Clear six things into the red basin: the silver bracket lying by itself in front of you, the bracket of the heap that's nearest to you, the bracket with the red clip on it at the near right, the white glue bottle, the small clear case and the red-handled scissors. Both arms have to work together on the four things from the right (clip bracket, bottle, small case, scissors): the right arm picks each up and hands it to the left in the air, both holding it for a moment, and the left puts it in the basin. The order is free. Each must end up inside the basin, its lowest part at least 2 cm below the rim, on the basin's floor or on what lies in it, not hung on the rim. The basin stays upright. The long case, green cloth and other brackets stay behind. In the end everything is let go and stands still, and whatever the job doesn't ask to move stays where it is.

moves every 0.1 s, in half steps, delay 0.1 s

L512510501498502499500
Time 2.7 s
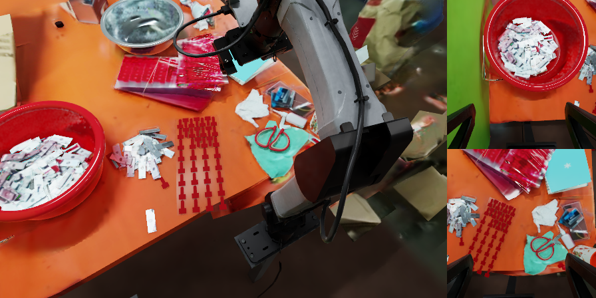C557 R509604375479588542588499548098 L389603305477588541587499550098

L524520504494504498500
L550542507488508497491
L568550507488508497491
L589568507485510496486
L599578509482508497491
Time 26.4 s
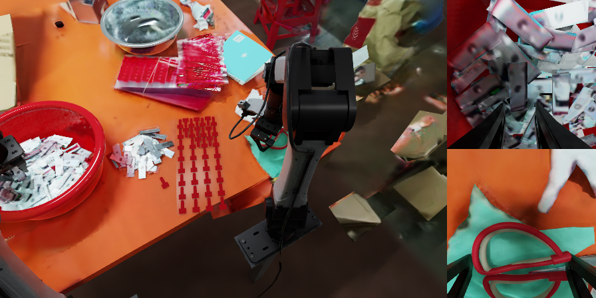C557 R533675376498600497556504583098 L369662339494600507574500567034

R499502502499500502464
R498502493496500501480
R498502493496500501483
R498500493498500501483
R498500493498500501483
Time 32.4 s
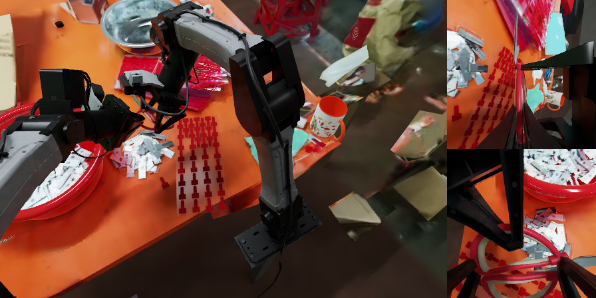C557 R455635360448575460448509585080 L451631359543565563554425539008

R498502493 L506512500498500499493
R496502491 L504510499
R496500491 L504510499
R496500491 L502508499
R496498491 L502506499
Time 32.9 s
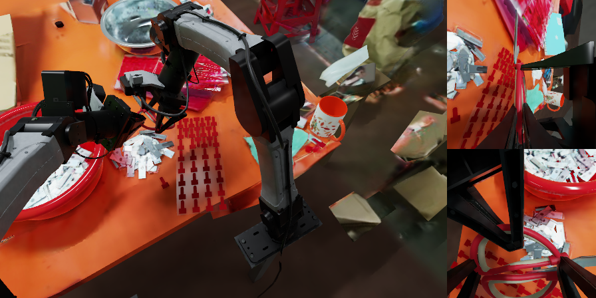C557 R456636361449576461448509585080 L451632359544564563554425539008

R494498490 L502506499
R494496490 L502504499
R494496492 L502504499
R494496492 L501504498
R494496492497498503519
R496496493497498503519
R496496493498498501515 L501504498
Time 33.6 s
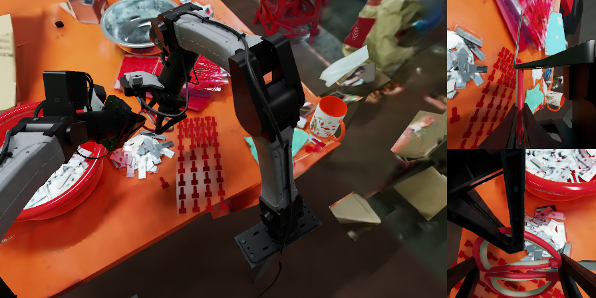C557 R454635359448575459446509584090 L452633359544565562554425540007

R513504514503504495500 L490490499
R520510526506506493500 L485480500
R518510525508506494500 L487480501
R521500524508502494500 L489480501
R523488523506500493500 L492480500
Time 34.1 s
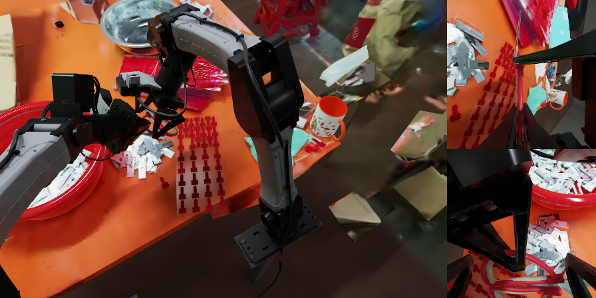C557 R454634358447572456446511584098 L453635359544566560554426541006

R541470533504506493500 L490474491
R558460546503514490500 L488466484
R583488555494534482500 L463458474502496499495
R599514557488552474500 L443456467503494497495
R607534557484566467500 L406460472502486492495
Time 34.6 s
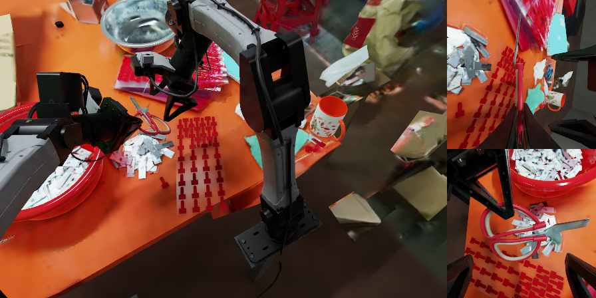C557 R463629367444575464458512590098 L448631356542565563552426542006

R609532557484574465500 L384468478503480488495
R605528566488578466500 L370486485502478486495
R606530571490580466500 L369498489502476484494
R605534573490580466500 L374508492505478483495
R607534573489580464500 L375520495505480483495
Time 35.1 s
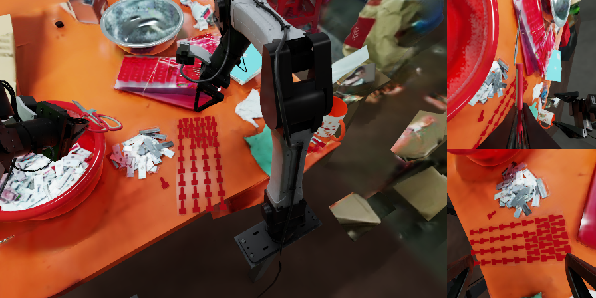C557 R485635379446582480509529595098 L419627352530562572536422552006

R607534573489582464500 L374534500505480481495
R609534574489582464500 L371540504507478481495
R610538576487584464500 L384558507508482486495
R612542577487584464500 L400576511509484488495
R613544583485584463500 L443600514509494490495
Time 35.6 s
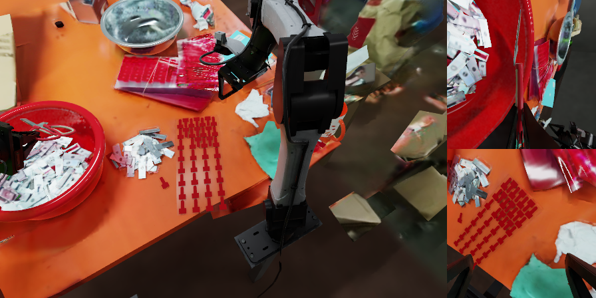C557 R506640391458591497561530573098 L391634349519559578516420557006

R615542583487584462500 L476620512506500491495
R617540584487584462500 L501610513506504493495
R620540581487584462500 L504588516509506496495
R620540581485586461500 L502558517510506501495
R621544575483586461500 L502542515510506501495
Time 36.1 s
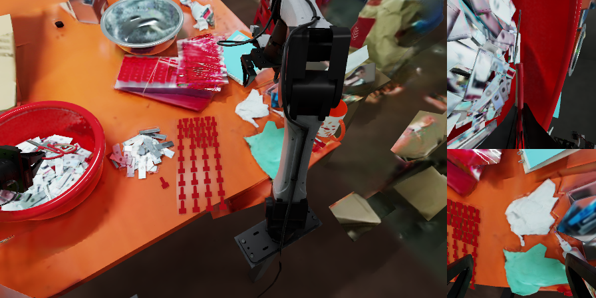C557 R527647405478597504594520529098 L385655349518559579510419558006

R610560562485578463500 L505528512508506500495
R599576548484570467500 L508522508505506497495
R569580528488550474500 L511518505503506495495
R546574522495532480500 L512520503502506494495
R527548515500516485500 L512522501500506494495
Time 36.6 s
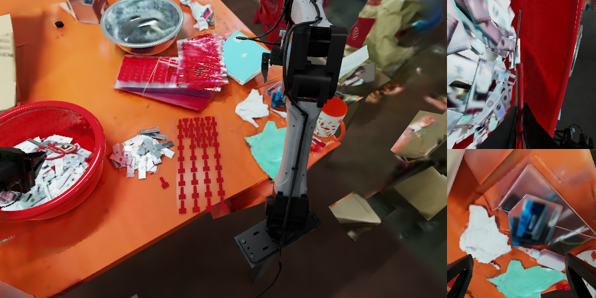C557 R543658415494600499599505486098 L384656350516557581513418555006

R519530515503508488500 L512522501500506492495
R517520515503504490500 L513520499500504494495
R513520512500502492500 L511512499
R514520508500500492500 L506504500
R513520507500500492500 L501498502
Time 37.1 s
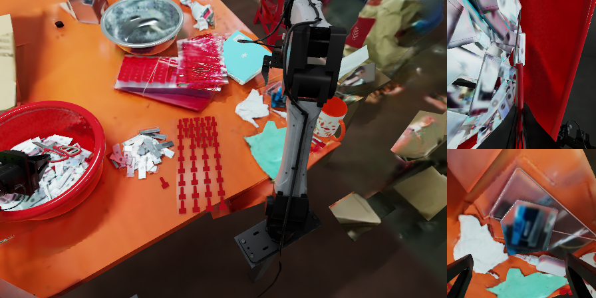C557 R544661416496600499598503481098 L385659350519556580511417555006

R511516507500500494500 L499498504
R507512504 L499500502
R504508501
hold
hold
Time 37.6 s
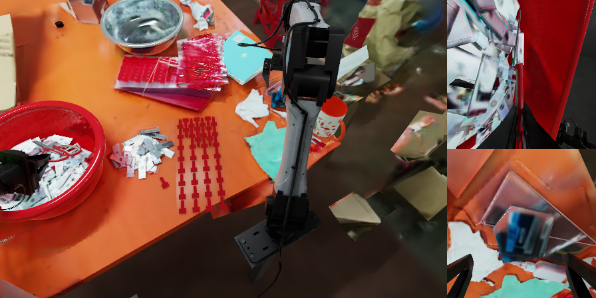C557 R546663417500600499598500481098 L385659350520556581511417554006

hold
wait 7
R501502496500498500500 L500498500500500500516
R503510490500496500500 L500498500500500500516
R503526488500494500500 L500498500500500500513
R504534493502494499500
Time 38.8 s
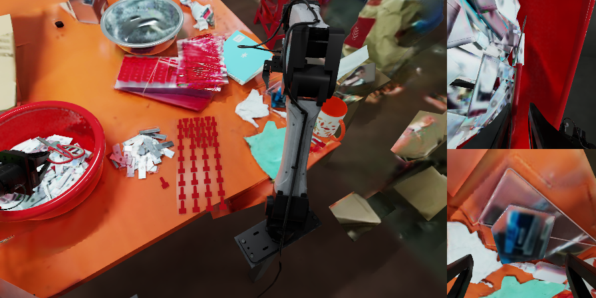C557 R546666415500600497598500481098 L385659350520556581511417555021

R503528503508494500500
R505522512511494499500
R504512516511496499500
R504506517511496499500
R502500515509496498500
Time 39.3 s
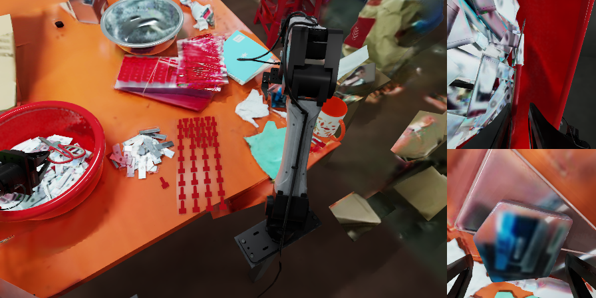C557 R546674413500600496598500482098 L385659350520556581511417554021

R502498509506496500500
R502494507506496500500
R503494505
R501492502
R501492502
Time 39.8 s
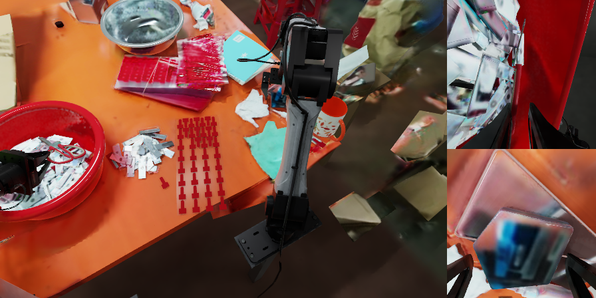C557 R546675414500600498598500483098 L385659350520556581511417555021

R501492504
R501492504
R501492504
R501492502
R499492502
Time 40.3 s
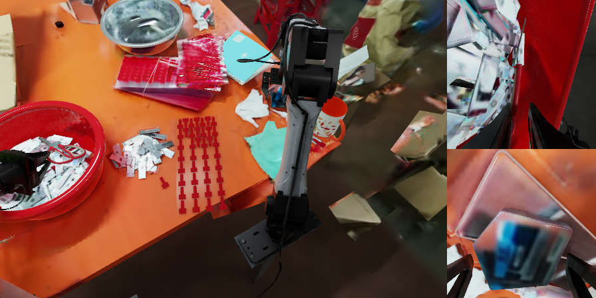C557 R546675414500600499599500484098 L385659350520556581511417555021

R500494500
R500494500
hold
hold
hold
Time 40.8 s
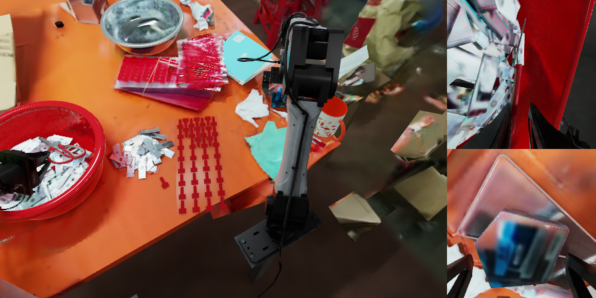C557 R547674415500600500599500484098 L385659350520556581511417555021

hold
R498500499498502499460
R498500499498502499460
R500500500498502499477
R499500502500500500484
R499500502500500500484
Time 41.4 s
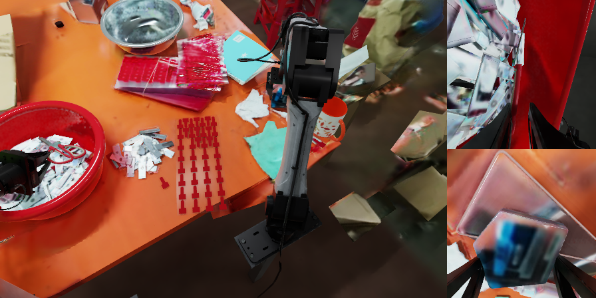C557 R547674414500600499599500484073 L385659350520556581511417555021

R499500504500500500484
R499486504 L498492493
R499472502 L495486486
R493440496498502501490 L494468474
R485414488 L490446460
R444408461490512508490 L497408470
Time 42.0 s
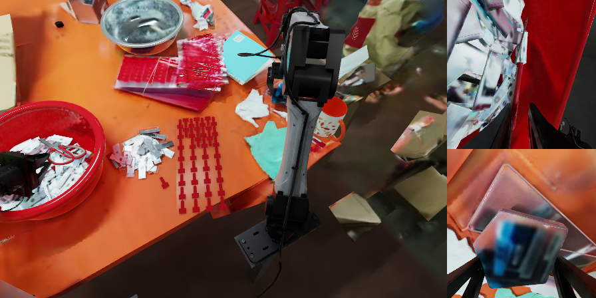C557 R547670415500600500599500484073 L386659349521557580509418556021

R406414432480518513490 L508386484503504505500
R365434405470524519490 L523374498
R347448398467528523490 L533376500
R348460394465534522490 L565400502494510500500
R353466390463538523490 L591420501490516499500
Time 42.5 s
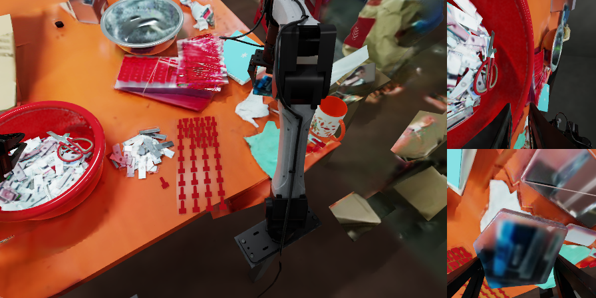C557 R527653406493599491597505475073 L385633348518553583514415551021

R355468390461540523490 L615460497487522503506
R354466394463540523490 L623484495486524507506
R351464395463540523490 L628504494489526512507
R351464395461540523490 L627512496490528516500
R353462396461542523490 L625520495491528518505
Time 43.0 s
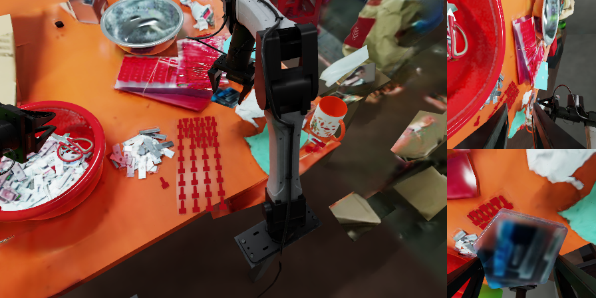C557 R498646388477595477589511456073 L410621350532555577526417549029

R353464398460542521490 L621524496491528518500
R354464400462542521490 L615526497493526521505
R352462408463542522490 L608522497493526521500
R370468421466538520490 L590520496495522519500
R385470435470534519490 L571516498495516517500
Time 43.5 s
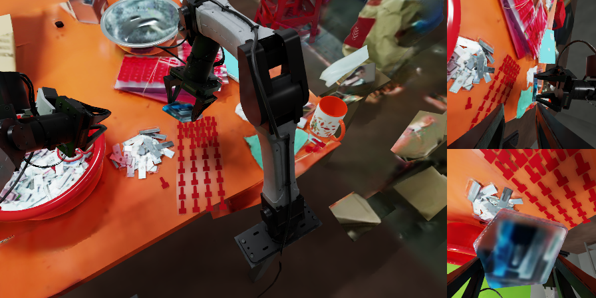C557 R473639371463586466579510440073 L435622351543560568542420543036

R411480452473530516490 L545512501498510516500
R427484463478524513490 L530508504500506515500
R454490478483518508490 L511506505501502513500
R472496487490512508490 L498506506499500510500
R488500491493506504490 L492506506500498508500
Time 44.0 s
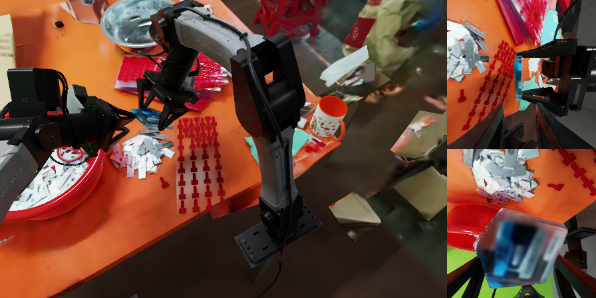C557 R456634362450578463567508427073 L448624350547563562551424540036

R494502492495504505490 L492506506500498506500
R494502492 L493510504500500506500
R496502493 L493510504500500506500
R496500493 L495510505498500506500
R497500495 L495510503
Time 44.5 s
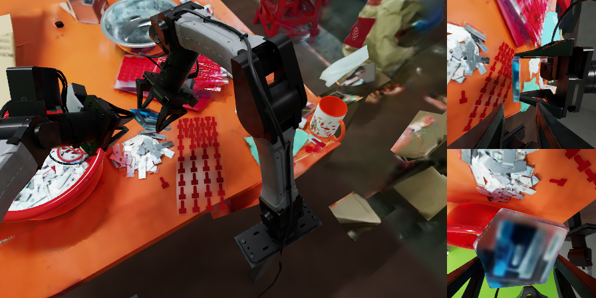C557 R455635361448577463565507425073 L447623351545564562552424539036

L497508503
hold
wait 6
L506508508
L512516516
L523532531
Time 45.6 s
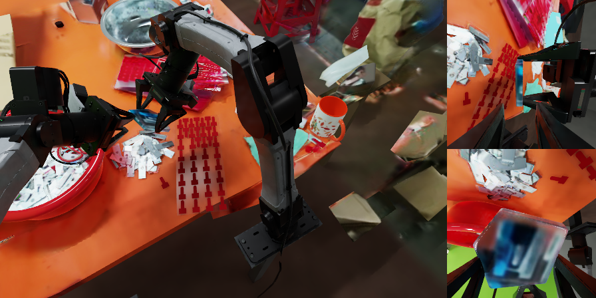C557 R454634361448576462565507424073 L447625351544566561554426540036

L528540544504500501500
L526538544
L519534538
L509520523503494497500
L503512513503494497500
